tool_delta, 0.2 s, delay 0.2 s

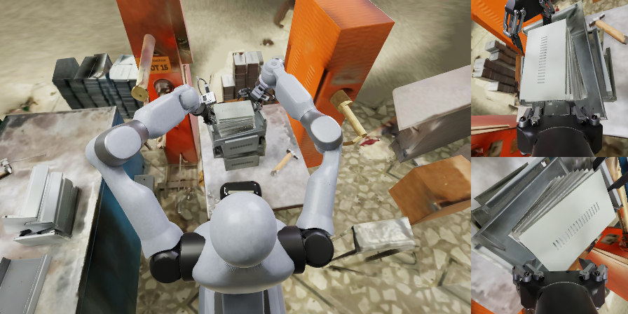R 36 905 924, -37 88 28, -79 -46 39, 90. L -112 890 826, 27 86 44, 22 39 -89, 43. Camera 1167, -1 83 56, 100 1 0

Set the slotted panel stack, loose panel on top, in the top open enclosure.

R502502501500501500498 L503502499498501501499
